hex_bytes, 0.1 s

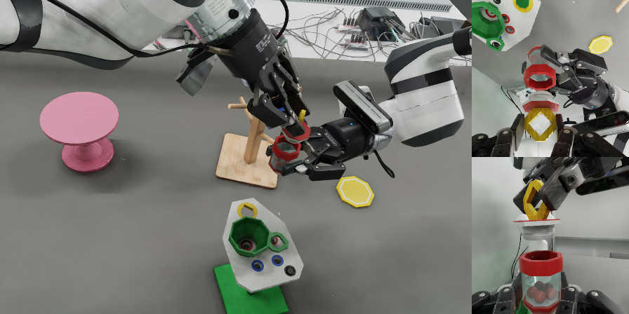R 145 486 420, -88 -2 -47, -47 0 88, 40. L 153 389 422, 69 70 -19, 27 -1 96, 38. Camera 787, 11 75 65, 99 -14 0

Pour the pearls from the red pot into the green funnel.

800800800800800800FE47E77FE7E8800800800FF5
